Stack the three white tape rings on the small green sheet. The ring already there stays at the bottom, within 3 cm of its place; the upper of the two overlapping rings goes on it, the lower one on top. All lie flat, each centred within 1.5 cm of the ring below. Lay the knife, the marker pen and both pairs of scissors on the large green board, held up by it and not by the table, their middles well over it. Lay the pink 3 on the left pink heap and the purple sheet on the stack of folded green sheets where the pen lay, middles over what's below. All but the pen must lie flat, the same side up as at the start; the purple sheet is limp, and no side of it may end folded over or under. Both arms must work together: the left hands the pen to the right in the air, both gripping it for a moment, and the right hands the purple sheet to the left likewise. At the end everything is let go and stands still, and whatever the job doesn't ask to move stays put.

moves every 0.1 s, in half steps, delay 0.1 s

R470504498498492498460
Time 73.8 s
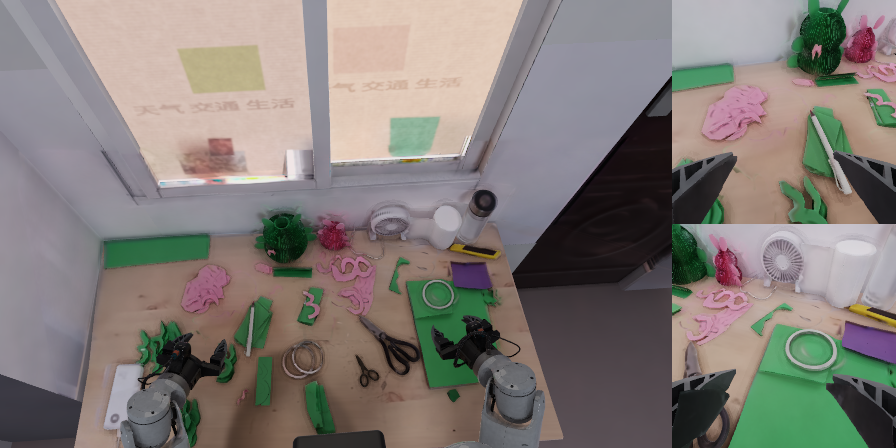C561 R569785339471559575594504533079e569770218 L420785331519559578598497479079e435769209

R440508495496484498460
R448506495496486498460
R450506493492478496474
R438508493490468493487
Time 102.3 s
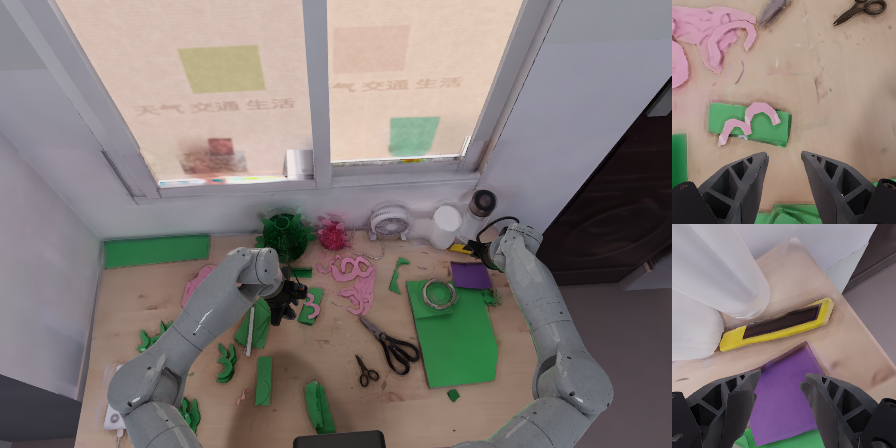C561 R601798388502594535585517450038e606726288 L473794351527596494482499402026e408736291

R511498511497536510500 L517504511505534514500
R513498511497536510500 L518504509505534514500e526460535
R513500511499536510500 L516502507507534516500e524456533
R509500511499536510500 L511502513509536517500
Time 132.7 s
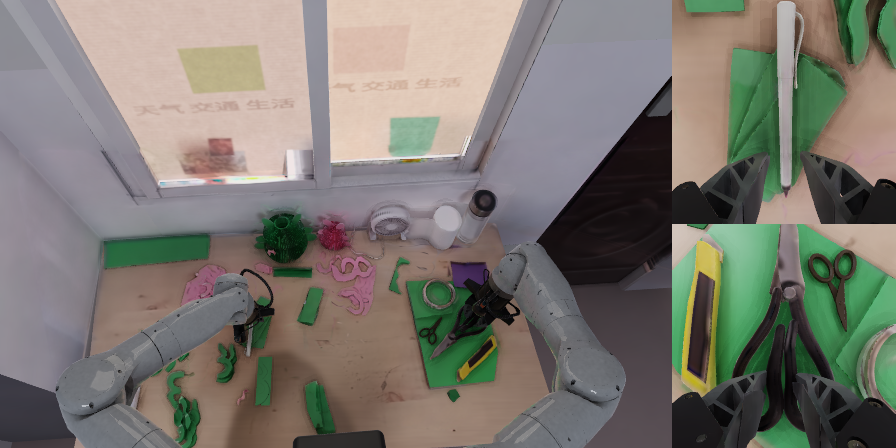C561 R590807347474594478435500576025e608714288 L441810351501598517400500501025e394713285

R500516498 L498502502500500500475
R500506496 L498502502500500500475
R500504498500500500514 L498502500500500500489
R500504498500500500512 L498502500500500502492
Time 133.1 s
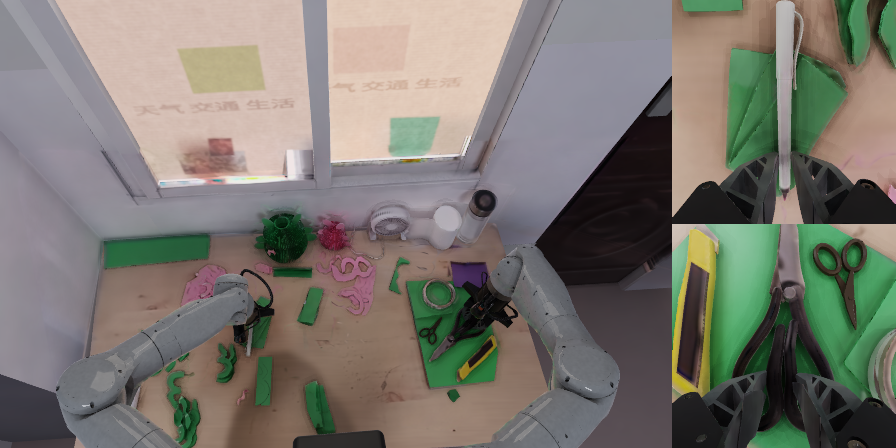C561 R590810347474594478435500576025e608715289 L441810351501598517400500501009e394713285

R500504498500500500509 L498502500500500502492
R500504496 L498500500500500500492
R500482496 L498480500
R500462498 L498458500
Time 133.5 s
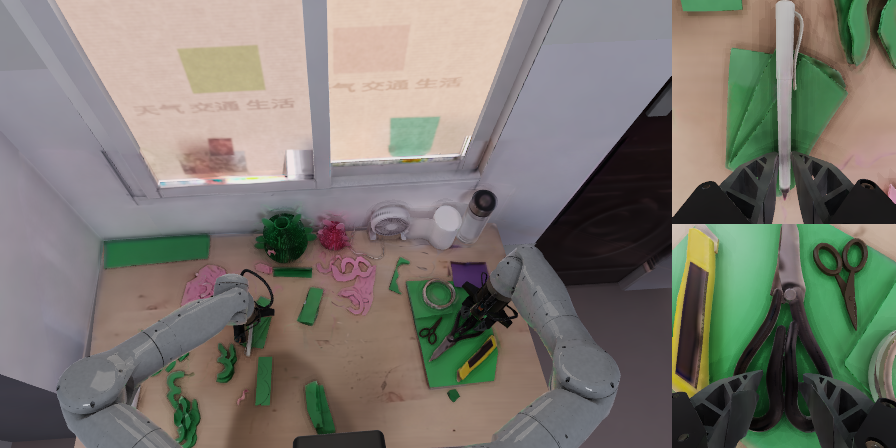C561 R590810347474594478435500576035e608715289 L441810351500599517400500501009e394713285

R500448504 L502438502
R498444506e508470492 L504428504
R498464506e504478498 L504452506
R502486504 L504480506
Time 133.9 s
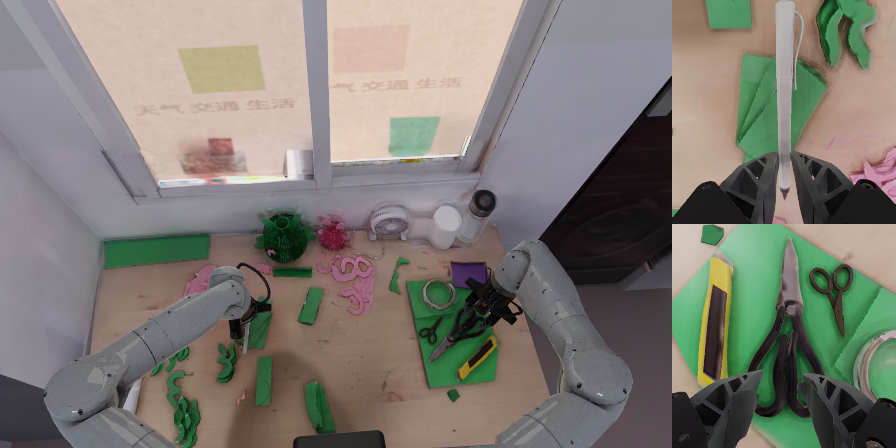C561 R590801346474594478435500576035e610711287 L441799351500599517400500501009e392709283

hold
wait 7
R472490498506494502500 L524488497500500494492
R444480495510490505500 L548476497499500490492
R448478495510490505500 L542476500500500492492
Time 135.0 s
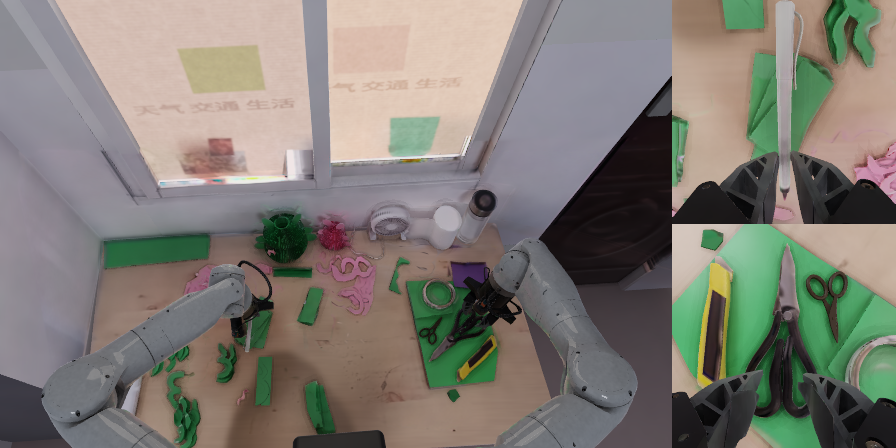C561 R586799346474594479433498575035e611710286 L444796351503599517400503501009e392708283

R448478495512488507500 L546478500503500488492
R438476495516486509500 L556476495501500484492
R430474494518484509500 L566474496499500482492
R456482496512488505500 L544482500501500490492
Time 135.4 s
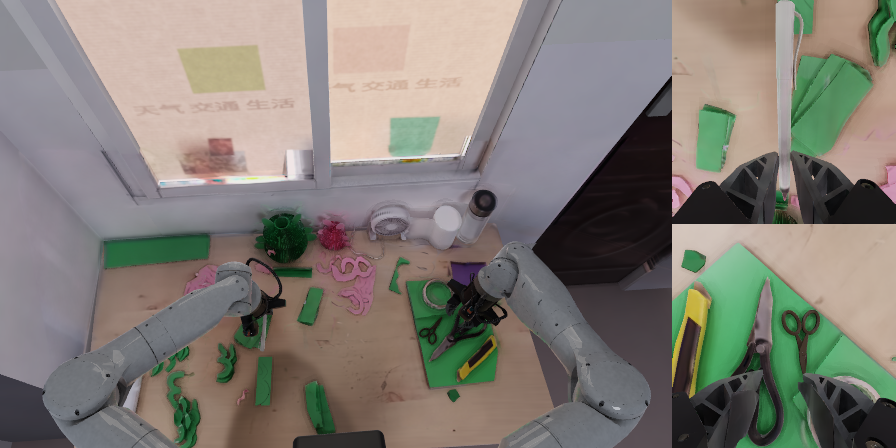C561 R574795345471595486427488568035e613708282 L455792350512598517401512501009e393707284

R456482496512488507500 L538488500501502490492
R442478497516486509500 L548486497501500484492
R430472494518484509500 L558484495501500482492e504518504
R456482496512490507500 L538492496499500490492e502516504
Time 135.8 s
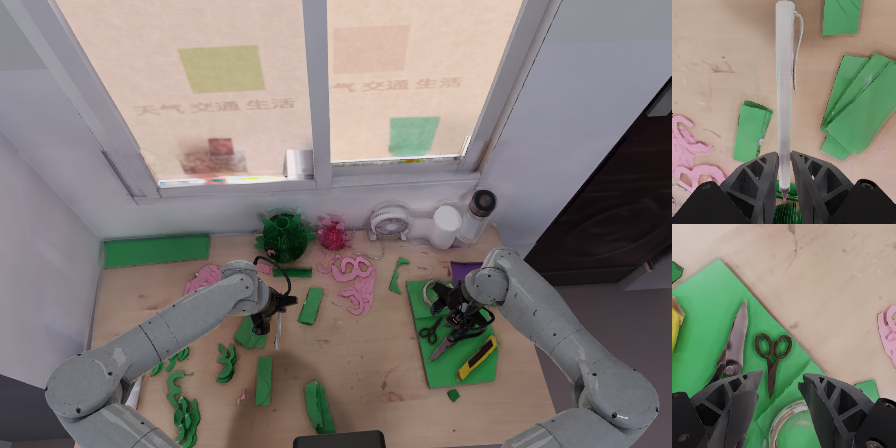C561 R563791343467594492422478559035e615708279 L464788350522596517402522501009e394707285

R456482496510490509500 L534496496499500488492
R442480495513488511500 L540494498501500484492
R428476492515484511500 L546492498501498484492
R456484496510490507500 L530496498499500490492
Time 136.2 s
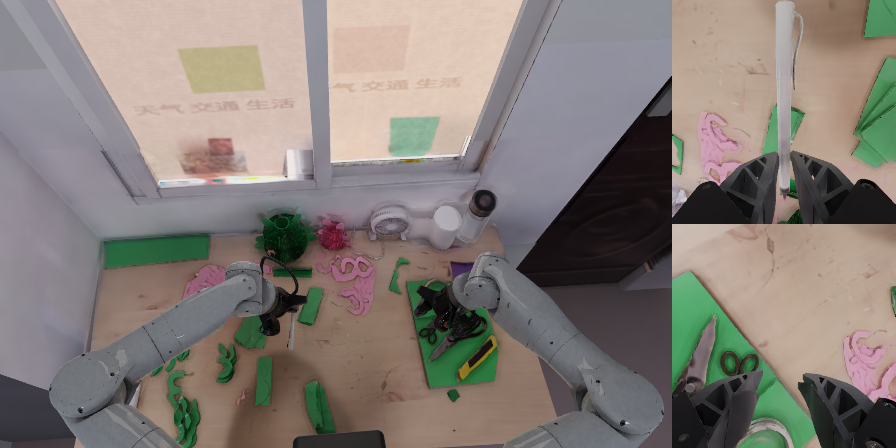C561 R552787342461592497419468550035e615708277 L473786349531593517405531501009e394710285

R456484496510490509500 L530498496499502488492
R440480497513486513500 L534496498501498484492
R428478492515484515500 L536496498501498482492
R456488494510490509500 L522498497499500490492
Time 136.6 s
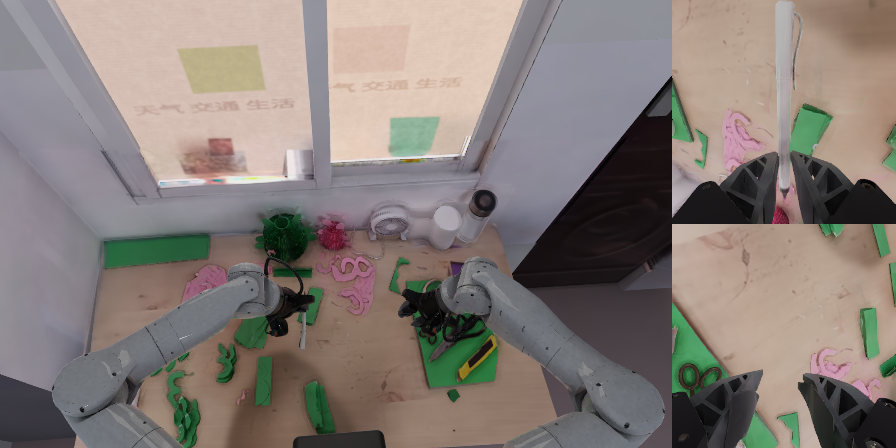C561 R541783341454589502419458540035e615708277 L480785349541590517409541501009e394711286

R456490492507488510500e498514502 L522500497499500488492
R440484495513484515500e498518504 L534498500501500482492
R440488491511486515500 L528500500499498484492
R439490489511484519500 L528500498499498482492
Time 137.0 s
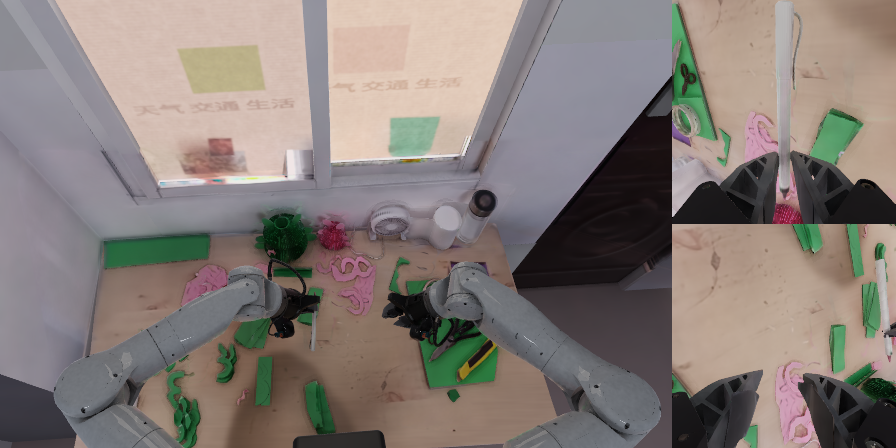C561 R530780340447584505420448528035e615710278 L486784348550585517414550501009e394713285

R430488490515480523500 L534498500499498476492e497530490
R456494490509486515500 L520502499499498484492e496526492
R460498490507486516500 L518502499499498484492
R446496495511482525500 L526500499499498476492
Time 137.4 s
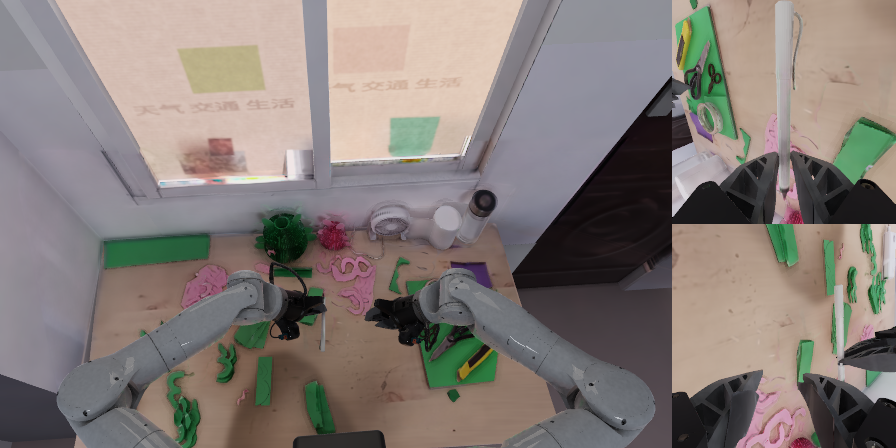C561 R519778339435576505425435514035e614712279 L492784347561577517421562500009e394718284

R444504493509480526500 L526504499499498474492
R450508493507482524500 L522504499499498474492
R458514494503490514500 L520502501499498480492
R460516496500496508500 L518504501499498484492
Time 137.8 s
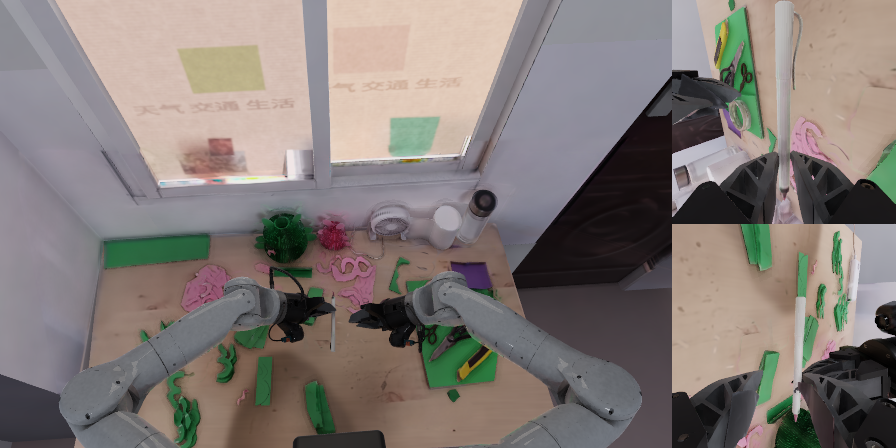C561 R508778338423563501437423501035e612715282 L498783347574565517434575500009e393721282

R464514496 L512502501501498490492
R472516496 L502506500
R482512497
R486510499
